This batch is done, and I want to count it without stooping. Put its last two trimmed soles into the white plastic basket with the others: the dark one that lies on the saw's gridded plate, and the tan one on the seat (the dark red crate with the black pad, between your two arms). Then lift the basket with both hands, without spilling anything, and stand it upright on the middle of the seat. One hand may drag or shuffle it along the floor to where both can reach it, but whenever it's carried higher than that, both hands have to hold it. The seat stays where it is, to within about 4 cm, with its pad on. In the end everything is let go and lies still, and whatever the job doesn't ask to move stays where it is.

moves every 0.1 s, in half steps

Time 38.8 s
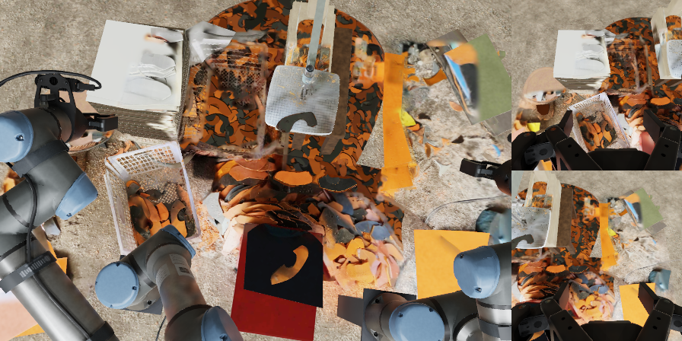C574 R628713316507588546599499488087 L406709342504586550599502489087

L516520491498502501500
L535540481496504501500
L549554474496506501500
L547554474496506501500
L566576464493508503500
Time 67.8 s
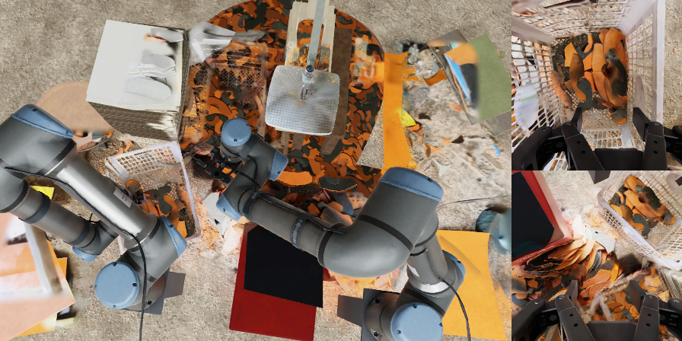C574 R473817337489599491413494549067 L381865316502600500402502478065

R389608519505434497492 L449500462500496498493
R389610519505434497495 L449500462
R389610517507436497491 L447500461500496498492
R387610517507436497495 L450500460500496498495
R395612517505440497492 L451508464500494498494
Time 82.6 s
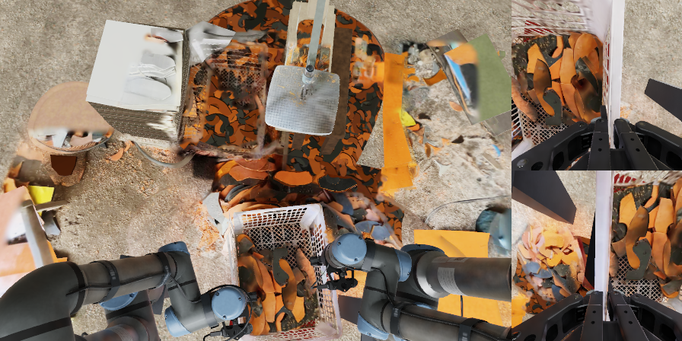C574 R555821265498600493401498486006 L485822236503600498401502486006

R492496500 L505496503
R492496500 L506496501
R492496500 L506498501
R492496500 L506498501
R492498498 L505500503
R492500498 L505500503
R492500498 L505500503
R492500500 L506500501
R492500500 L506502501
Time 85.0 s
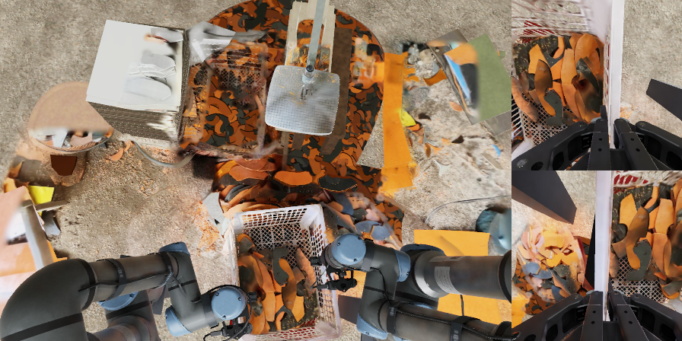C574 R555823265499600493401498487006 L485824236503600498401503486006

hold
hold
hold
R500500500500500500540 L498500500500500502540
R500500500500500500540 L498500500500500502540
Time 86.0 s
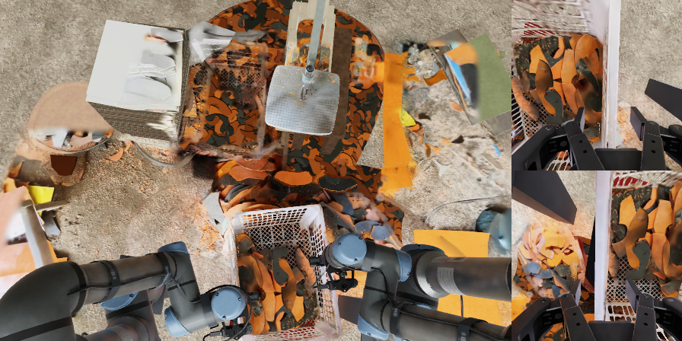C574 R556820264499600493401498487061 L485821236503600498401502486061

R500434502 L502434500
R499406506500500502513 L503408505500500500513
R500398508500500500513 L502398509500500500513
R500400510500500500522 L503400513500500500522
R502412511500500500511 L503412513500500500510
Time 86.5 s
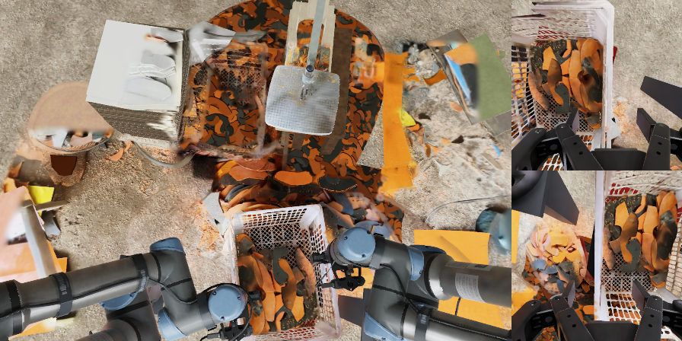C574 R555800266499600492401498486078 L486801237503600498401502486079

R502440509500500502513 L500440508500500500512
R501458506500500502505 L501458506
R500484502 L500482502
R500492502 L501492502
hold
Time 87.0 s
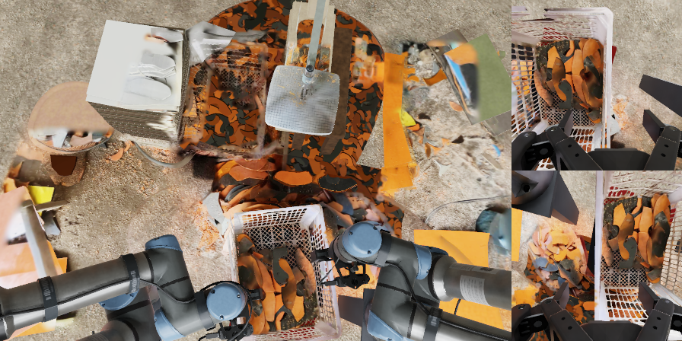C574 R556793267498600492401497486087 L486794238503600498401503486087

hold
hold
hold
hold
hold
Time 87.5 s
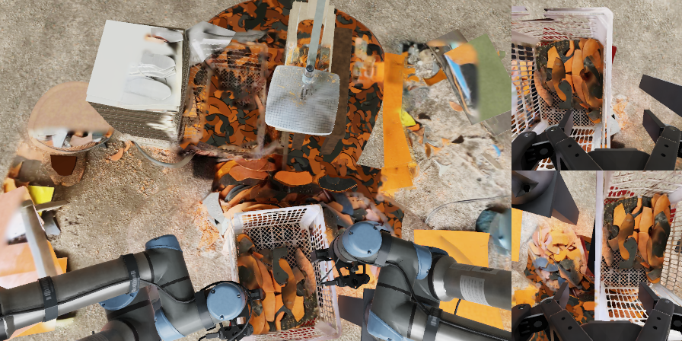C574 R556793267498600492401497486087 L486794238503600498401502486087

hold
hold
hold
hold
hold
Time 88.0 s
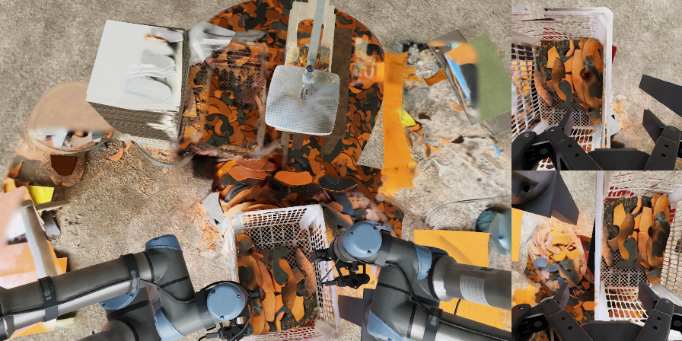C574 R556793267498600492401497486087 L486794238503600498401502486087

done
